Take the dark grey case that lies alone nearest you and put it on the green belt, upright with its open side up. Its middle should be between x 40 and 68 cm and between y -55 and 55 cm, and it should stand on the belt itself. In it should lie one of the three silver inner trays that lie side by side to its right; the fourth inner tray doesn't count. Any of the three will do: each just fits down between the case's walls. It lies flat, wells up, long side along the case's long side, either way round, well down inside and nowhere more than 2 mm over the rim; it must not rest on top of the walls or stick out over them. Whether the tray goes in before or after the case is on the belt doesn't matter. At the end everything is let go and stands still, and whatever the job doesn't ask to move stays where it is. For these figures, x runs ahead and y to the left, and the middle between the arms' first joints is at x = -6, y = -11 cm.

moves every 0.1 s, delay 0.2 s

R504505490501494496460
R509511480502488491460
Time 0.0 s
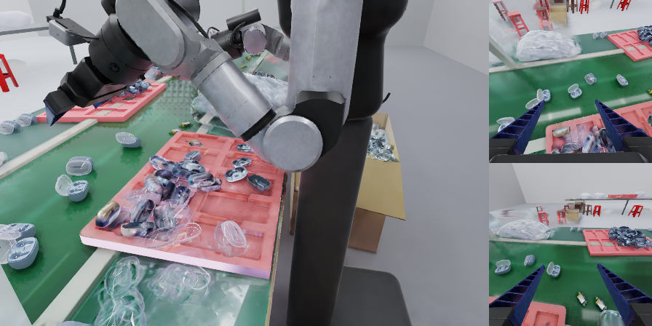C528 R432548499404526506507499600104e564539494 L411549393425559530537499593103e512545359

R514515471503485488460
R517518466503484487478
R521521464504486486490
R523522465506487485500
R526522465506488484500
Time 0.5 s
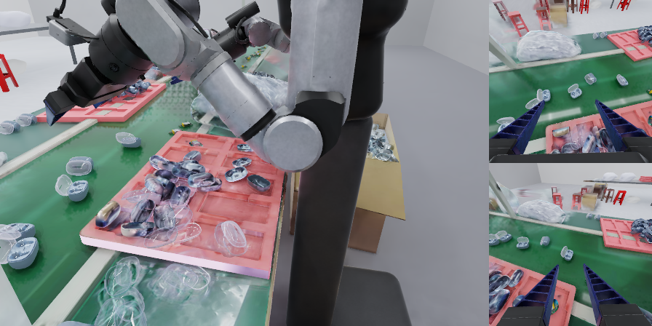C528 R440558484413548486482496598048e562535507 L411549393425559530537499593103e512545359

R527522468506490483500
R529523468507493482500
R529522470508495482500
R531521469507496482500
R531521471507498482500
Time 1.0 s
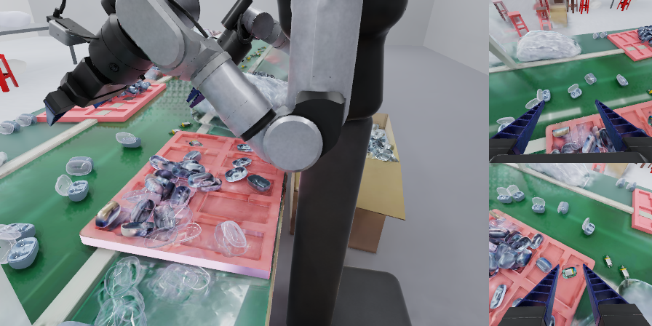C528 R454570470434573481466494594047e553536508 L411549393425559530537499593103e512545359

R532520472506500481500
R533519473506501480500
R533518474506503480500e437485515
R534517473506504481500e407457543
R536518482509503480500e415459524
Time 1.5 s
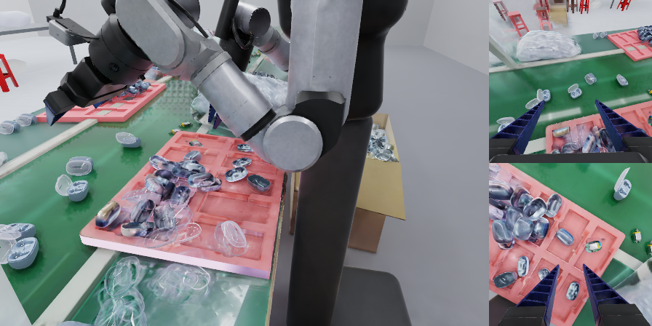C528 R472581455465593489465497593047e536540497 L411549393425559530537499593103e512545359

R539518482509504479500e436471496
R526512486506502485500
R520508485503502488500
R511504493501502493500e489496492
R501501499
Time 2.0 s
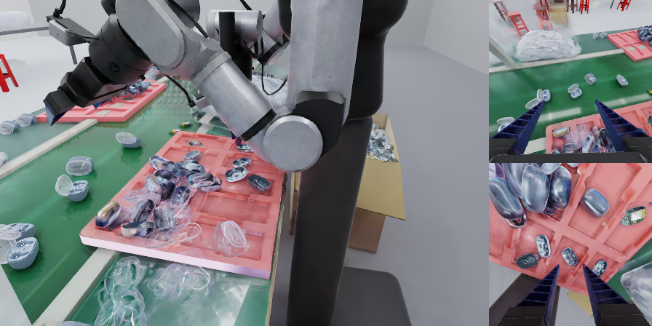C528 R489588443496600499471500596047e507529502 L411549393425559530537499593103e512545359

hold
hold
hold
R501507502502491499500
R502514503504482498500
R503516503504480498500
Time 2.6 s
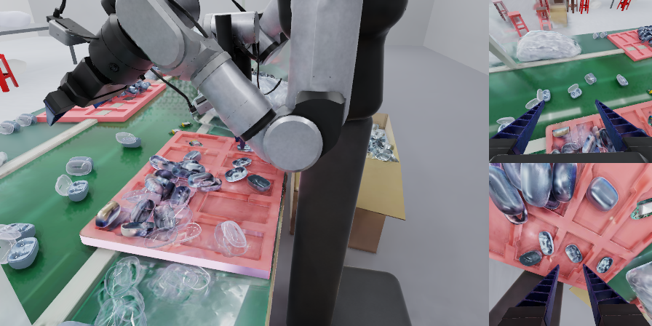C528 R490589442500600500469500595047e504528500 L411549393425559530537499593103e512545359

R503515503504479499500e480483499
R502515504504480499500e477480498
R499515507504480499500
R501509504502489499500
R501502500e495496498
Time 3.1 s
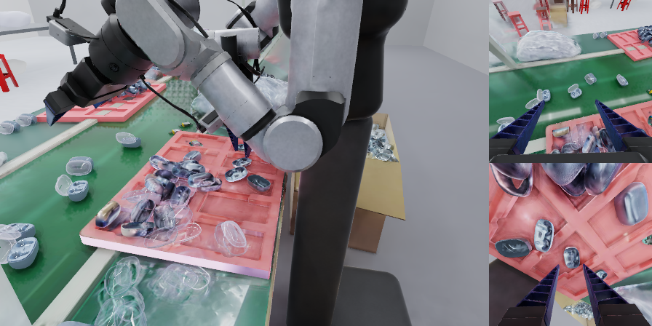C528 R492598444502600508433496574047e497522498 L411549393425559530537499593103e512545359

Re496496499
hold
hold
hold
R500503501
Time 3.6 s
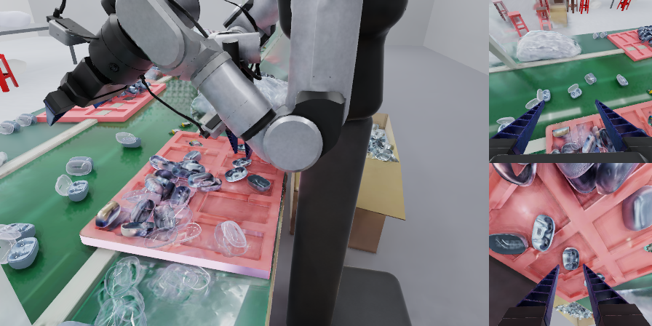C528 R492598444502600508432496573047e495521498 L411549393425559530537499593103e512545359

R500506501
R500508501e493493499
R501505501e490490499
R499504503
R500506501
R499506501
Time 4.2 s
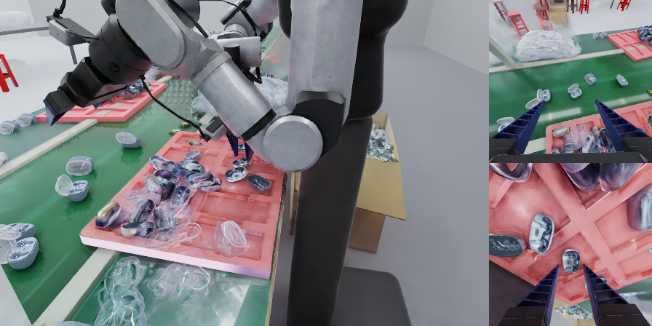C528 R492601444502600508432496573047e493519498 L411549393425559530537499593103e512545359

R500505500e495496498
R500505499e494495497
R499503501501499500460
R500501500501499500460
R500500499500499500466
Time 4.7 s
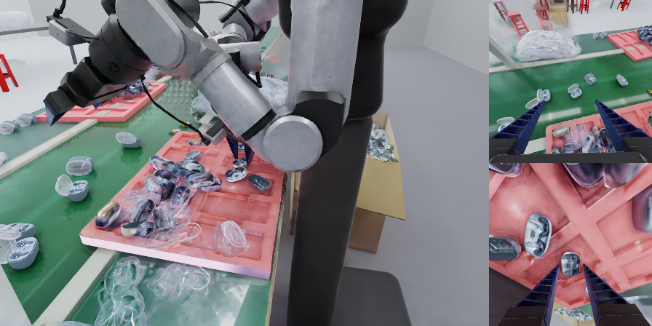C528 R492603445502600508432495573041e492518498 L411549393425559530537499593103e512545359

R500500499500500500466
R500500499500500500466
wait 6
R500490499
R500480499
R501480493499506501490
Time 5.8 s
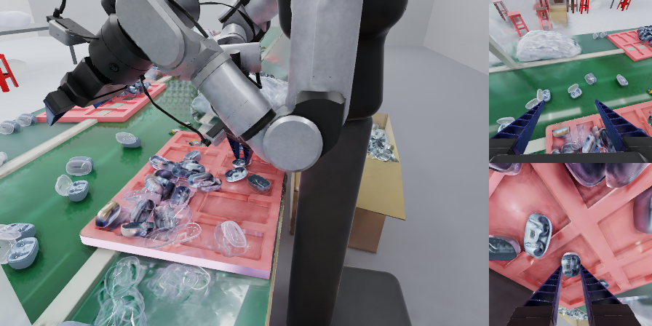C528 R492603445502600509431495572034e492517497 L411549393425559530537499593103e512545359

R503484489499513501490
R505491486498517500490e495495495
R505496487498520500490e495496496
R503499489499520500490
R504500487498521500490
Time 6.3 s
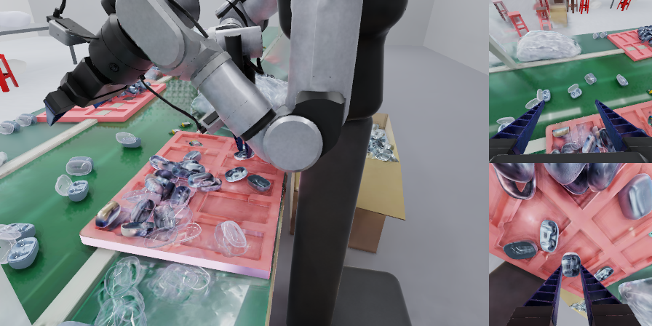C528 R494595440503600507448496585034e490516496 L411549393425559530537499593103e512545359

R505500487498521500490
R505500487499521500490e501502497
R504500487499521500490e499501496
R503500488499520501490
R504500487498521501490
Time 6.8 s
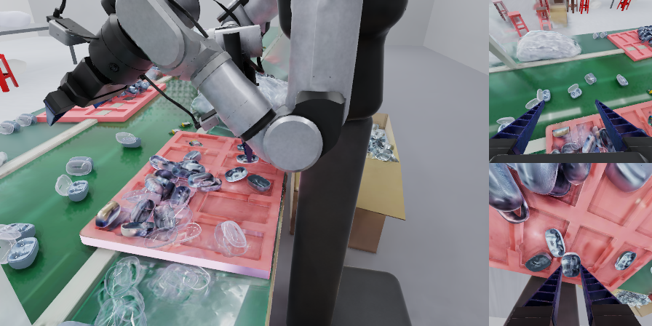C528 R496595434505600503486498599034e491518494 L411549393425559530537499593103e512545359

R506500486498521500490
R505500487498521500490
R505500487498521500490e501502498
R505500487498520500490e500501497
R505500487499519501490
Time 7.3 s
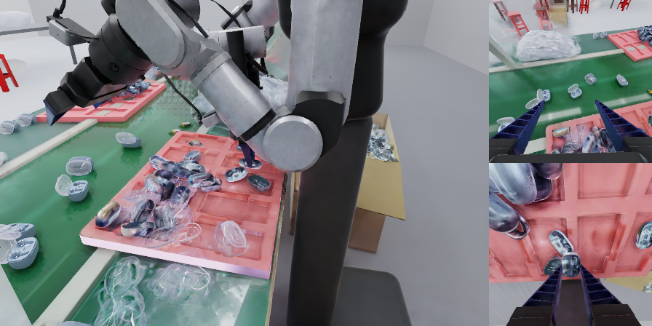C528 R498595427505600499526500597034e494522493 L411549393425559530537499593103e512545359

R505500487499521500490
R505499487498521500490
R505501487498521500490
R507501486498520500490e504505496
R507505488499513500490e499501495
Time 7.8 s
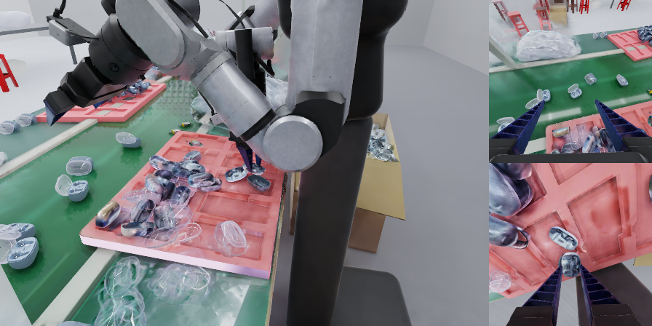C528 R501596420502600495565503576034e497526491 L411549393425559530537499593103e512545359

R506508491499505501490
R503506496
R502502499
hold
hold
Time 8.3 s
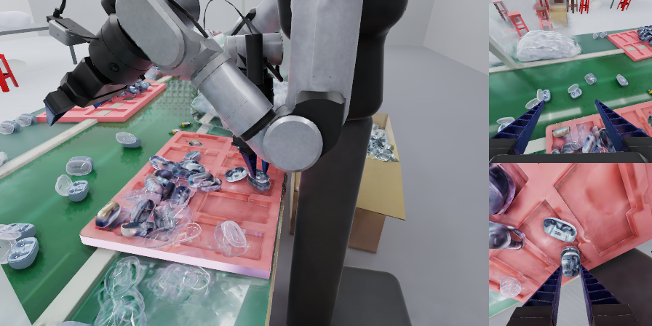C528 R503598416501600493574504567034e498527489 L411549393425559530537499593103e512545359

R500502500
R500503500
R500504501
R500504501
R500505501e495495499
R500505501e494495499
